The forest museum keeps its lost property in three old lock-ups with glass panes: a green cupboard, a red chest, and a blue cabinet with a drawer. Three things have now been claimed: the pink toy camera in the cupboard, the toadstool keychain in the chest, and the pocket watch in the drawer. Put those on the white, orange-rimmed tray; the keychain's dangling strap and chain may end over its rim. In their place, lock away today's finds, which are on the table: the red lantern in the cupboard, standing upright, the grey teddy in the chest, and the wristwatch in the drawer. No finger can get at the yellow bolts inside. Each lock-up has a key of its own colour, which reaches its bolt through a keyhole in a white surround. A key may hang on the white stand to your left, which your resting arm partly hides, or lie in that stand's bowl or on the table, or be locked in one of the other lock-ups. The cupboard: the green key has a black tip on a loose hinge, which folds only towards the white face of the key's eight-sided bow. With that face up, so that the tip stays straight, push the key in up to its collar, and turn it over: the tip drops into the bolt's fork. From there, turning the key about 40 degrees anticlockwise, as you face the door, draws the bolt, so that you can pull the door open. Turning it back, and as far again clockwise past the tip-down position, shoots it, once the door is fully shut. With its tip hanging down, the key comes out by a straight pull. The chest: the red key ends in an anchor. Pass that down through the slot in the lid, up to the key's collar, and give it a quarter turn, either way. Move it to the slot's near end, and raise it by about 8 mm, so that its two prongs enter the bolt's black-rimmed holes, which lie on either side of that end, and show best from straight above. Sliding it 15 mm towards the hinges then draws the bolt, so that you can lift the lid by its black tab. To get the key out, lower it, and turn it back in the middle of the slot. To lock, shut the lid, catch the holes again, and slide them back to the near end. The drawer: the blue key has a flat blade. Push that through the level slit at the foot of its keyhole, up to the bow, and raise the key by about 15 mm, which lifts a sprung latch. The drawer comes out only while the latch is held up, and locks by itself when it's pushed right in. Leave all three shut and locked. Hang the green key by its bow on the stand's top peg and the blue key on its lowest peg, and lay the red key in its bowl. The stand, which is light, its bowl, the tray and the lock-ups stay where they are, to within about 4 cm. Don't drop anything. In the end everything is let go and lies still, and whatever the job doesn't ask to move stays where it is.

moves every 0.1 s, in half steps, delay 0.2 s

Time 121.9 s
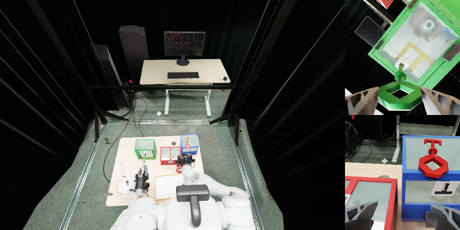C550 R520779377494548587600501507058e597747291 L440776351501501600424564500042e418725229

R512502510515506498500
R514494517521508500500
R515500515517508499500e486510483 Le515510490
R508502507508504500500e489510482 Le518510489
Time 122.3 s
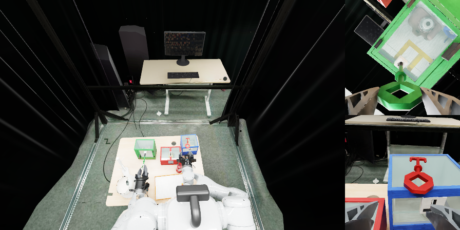C550 R523777381500533594600500500058e596748290 L439776351500500600424564500042e420725227

R507502504506504502500
R508498507510506501500
R508500507511506499500
R507500506509504498500
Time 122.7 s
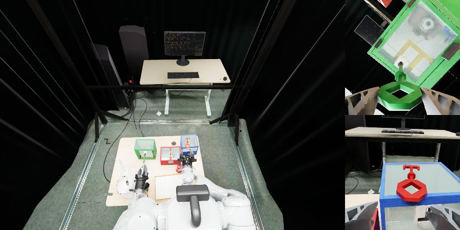C550 R525776384504523597600500496058e594750288 L440776351500500600424564500042e421726226

R507498506508504500500
R507496506508504500500
R505498506506504500500e491508489
R503500503e491506489 Le510506495
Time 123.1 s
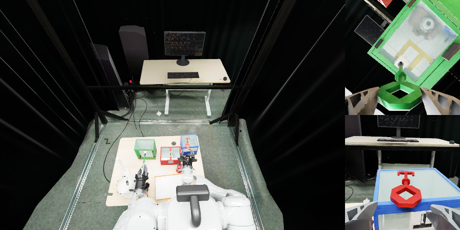C550 R527776385506518598600500493058e593750288 L440776351500500600424564500042e422726226

R502504501 Le510506495
hold
hold
hold
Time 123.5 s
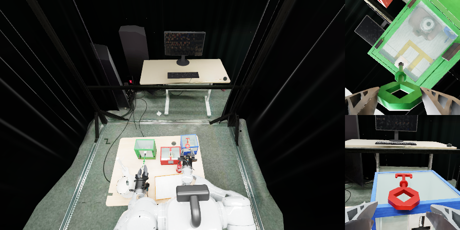C550 R527776385508516598600500492058e591751287 L440776350500500600424564500042e423727225

hold
R503502520511500499500
R505502535517500499500
R506506531513500498500
R501504525509500498500
R500504521506500500500
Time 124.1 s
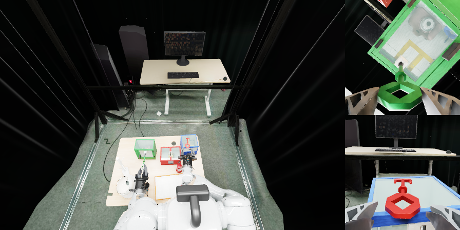C550 R528776390508508599600501492058e590751288 L440776351500500600424564500042e423727225

R501502519506498500500
R502502515
R501502511
R499502510
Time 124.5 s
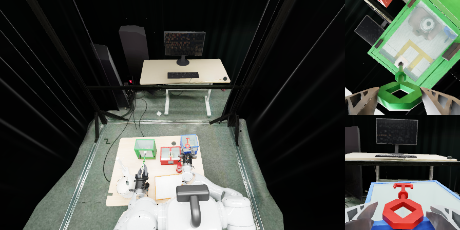C550 R528777394507504600600501493058e588751290 L440776351500500600424564500042e423727225

R501502511
R503502511
R501502511e490504497
R500502508e491504495
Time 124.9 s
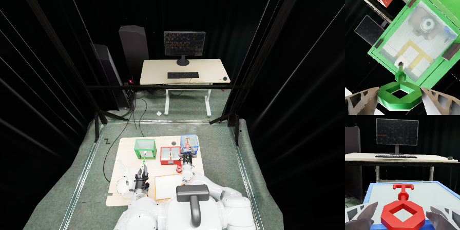C550 R528777396507503600600500493058e587751291 L440776351500500600424564500042e423727225

R502504501500502500460
R502504499500502500460
R502504499498500499460
R502504499498500499460
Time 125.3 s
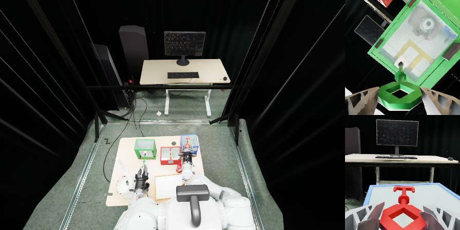C550 R528777397507502600600501493042e586751291 L440776351500500600424564500042e423727225

R502504499498500499460
R502504499500500500460
R502504499
R502504499
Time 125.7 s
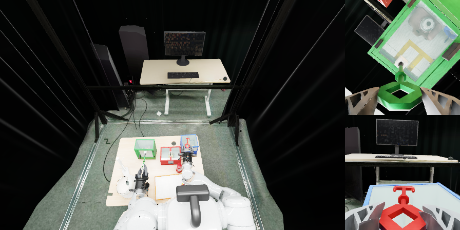C550 R528777397507503600600501493042e586751291 L440776351500500600424564500042e423727225

R502504499
R502504499
R502504499
R502504499
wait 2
R499478496 L501500519
R496454493499500498490 L500500537
R482450497495490496490 L499498548
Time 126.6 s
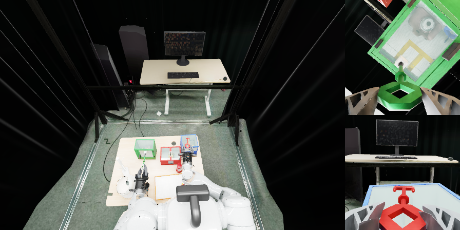C550 R528777397507503600600500493042e587751291 L440776351500500600424564500042e423727226

R475462499492480493490 L501500548
R472472502491474489490 L502500544
R468480501487470488490 L501500540
R468482501485468485490 L499500531
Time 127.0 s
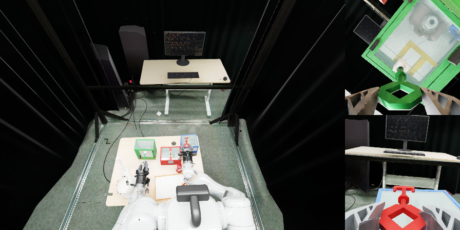C550 R525772395498510599600494503042e592749291 L440776360500500600424564500042e423732230

R468480503487468486490e532480511 L500500523
R468480503487470486490e525480514 L499500512501498475490
R472482504487470488490 L499500504500498448490
R471478506487470486490 L498500501500500442490
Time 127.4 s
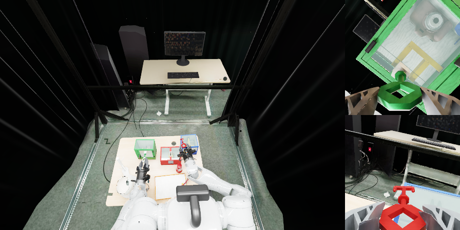C550 R517773394475527593594484530042e601744295 L440776366500500600429571500042e424735234

R476478505488470484490 L498500501502500444490
R474478505487470486490 L498502499502500444490
R477482506486472483490 L498502499500500442490
R477480506487470482490 L498500501500500442490
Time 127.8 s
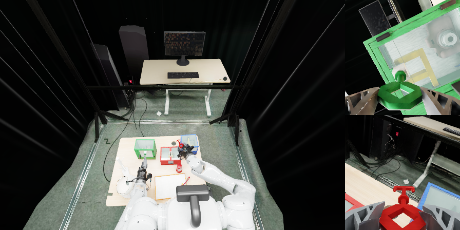C550 R513772394460540583584480550042e605739300 L440776366500500600461592500042e428737232

R481480507489470482490 L498500501500498444490
R487482509489474482490e498464543 L498500499500498444490
R487484509487474480490e493462546 L500500500500500442490
R485484508487472480490 L500500500500500442490
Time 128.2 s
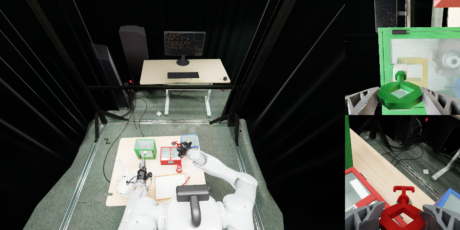C550 R509773393451556566568477570042e606731308 L439777366500500600504600500042e432739230

R487482509487472480490 L500502500500500444490
R491484510488474478490 L502500501502500444490
R491482510490474476490 L502500501500500442490
R491484508488474476490 L499502502500500442490
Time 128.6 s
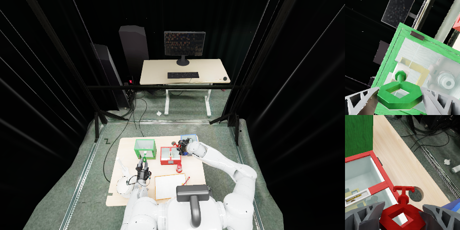C550 R508773392450574545546479586042e604721319 L440777366500500600552586500042e437741229

R493486510488474476490 L501500502502500444490
R493486510488474476490 L502500501500500444490
R493486508488472476490e451420548 L502500501500500444490
R493486508490472476490e444420544 L502498501500500444490
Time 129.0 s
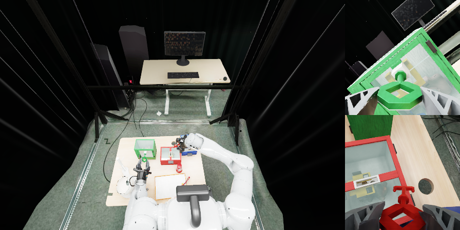C550 R508773392456585528528483595042e598710328 L440778366500500600580559500042e440743229

R497488512490474476490 L504500501500500442490
R491490508489476474490 L504498501500500442490
R486490504489476472490 L502498501500500444490
R465490490492482471490 L502498501501500469490
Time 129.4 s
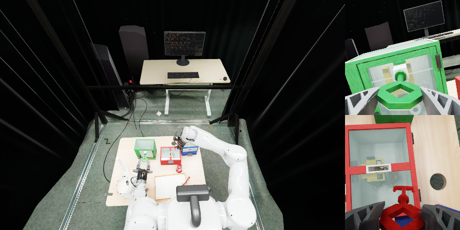C550 R507773392468594510507491599042e586697336 L440778366500501600598519500042e442743228

R453494482493488467490
R443496473494492469490 L502498501501500488490
R450494479501498475490 L502498501500500477490
R459496482501498482490 L501498502500502477490
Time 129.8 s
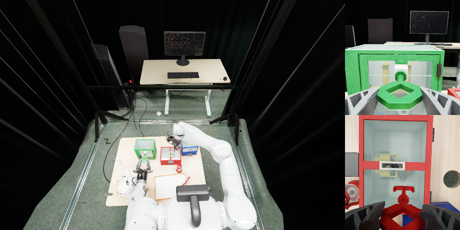C550 R500773388492600499495501600042e564690338 L440778366499500600600496501042e443744228

R467496484500498485490 L501498502501502482490
R478496491501498490490 L500500500501500490490
R483502495502498494490 L502500501499500487490
R488508497502498494490 L502498501501500484490
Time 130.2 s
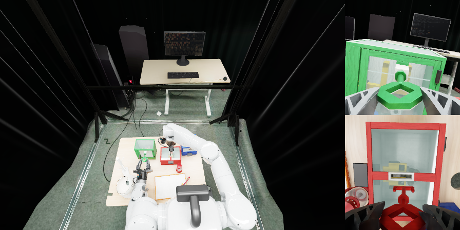C550 R494773384502600498495502600042e550689336 L440778366500500600598483500042e443744228

R488512492 L502498501501500484490
R487510494 L502498501499500487490
R490508497499498498490 L501498502501500490490
R490506497e476502491 L502498501501500490490
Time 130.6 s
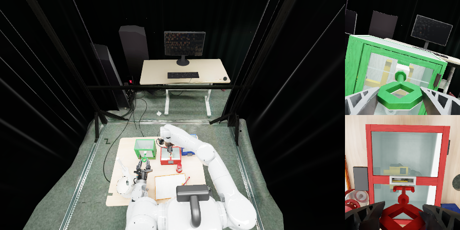C550 R493775384505600498496502600042e545690335 L441778366500500600596472501042e444744228

R491506495501498496490 L500498500501502490490
R494504498 L500498500500502492490
R492500498 L502498501500500477490
R494498498 L502498501500500458490
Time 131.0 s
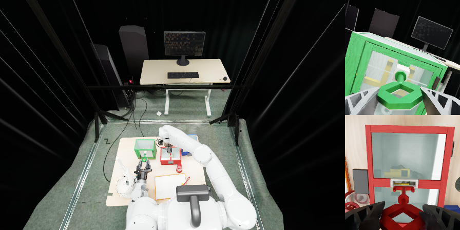C550 R492777383507600498496503600042e542691334 L441778366500500600594465500042e445744228

R496498499 L502498501501500454490
R496498499 L502498501501500454490
R496498499 L501498502501500475490
R496498499
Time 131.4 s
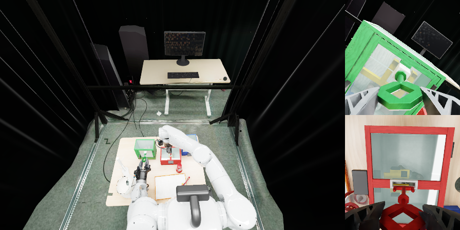C550 R492777384507600498496502600042e541692333 L441778366500500600580439500042e447745227

R495498496
R494498498
R496496499
R496496499
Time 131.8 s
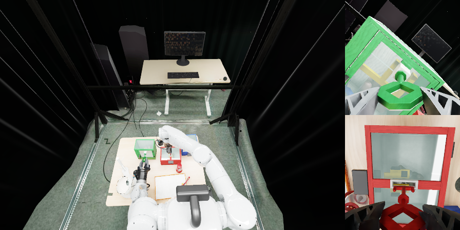C550 R492777383507600498495502600042e541692333 L441777366500500600576435500042e448745227

hold
hold
hold
hold
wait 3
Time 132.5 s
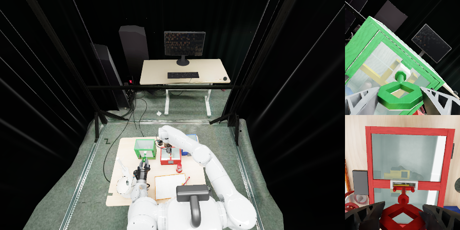C550 R492777383507600498495502600042e541692333 L441777366500500600576435500042e448745227

hold
R498508499
R498514499
R501514498
R502512501
R502512501
R502514501
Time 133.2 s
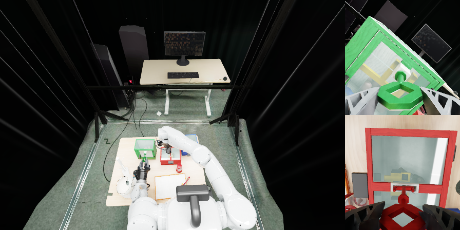C550 R491779383507600498495502600042e540693333 L441777366500500600576435500042e448745227

R502514501
R502512501
R502506501
hold
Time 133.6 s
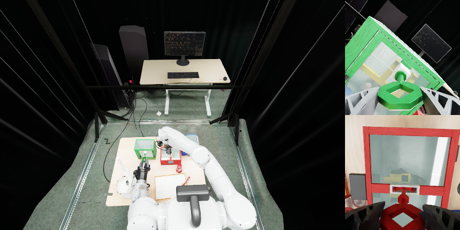C550 R491781383507600498495502600042e540694332 L441777366500500600576435500042e448745227

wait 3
R501514502
R501522502
R501520498
R499516498
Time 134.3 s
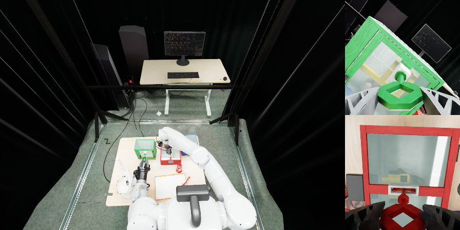C550 R492783383507600498495502600042e539695332 L441777366500500600576435500042e448745227

R500514500
R500514500
R500512500
R498512499
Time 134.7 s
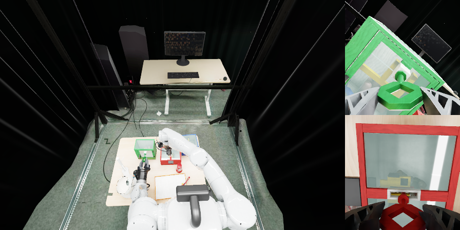C550 R492786383507600498495502600042e538698331 L441777366500500600576435500042e448745227

R500506500499466502490
R501502498499430502490e527486516
R504498499500418500490
R503498497500418500490
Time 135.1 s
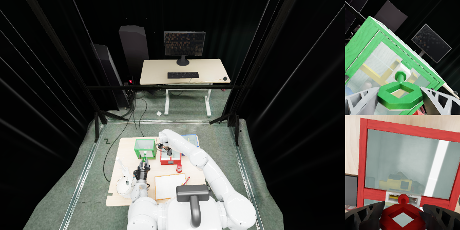C550 R491788384506600500469502595042e539697332 L441777366500500600576435500042e448745227

R504498499501418498490
R506498502501418498490
R506498502500420500490
R506498502500420500490e530494511
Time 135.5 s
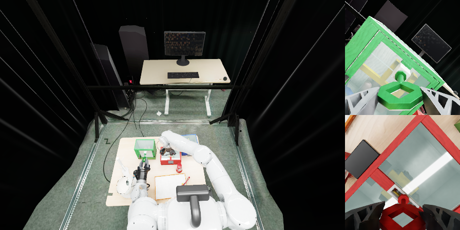C550 R491788383505600503424502564042e544694334 L441777366500500600576435500042e448745227

R505498504501418498490e531496509
R502500499498420501490
R502500499499456502490
R506498502500492500490
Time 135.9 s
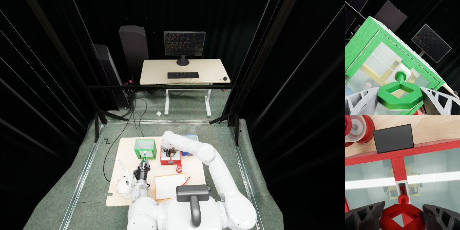C550 R492788383502600506400502507042e548692336 L441777366500500600576435500042e448745227

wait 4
R499498498
R497498495
R497498497
hold
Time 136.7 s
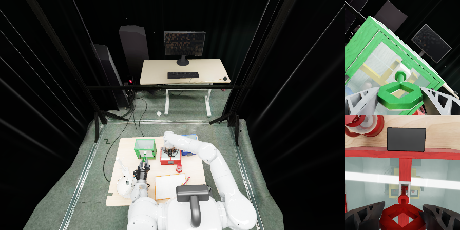C550 R492787383501600506400502496042e550691336 L441777366500500600576435500042e448745227

R498492499
R499484498
R498488491
R499496487
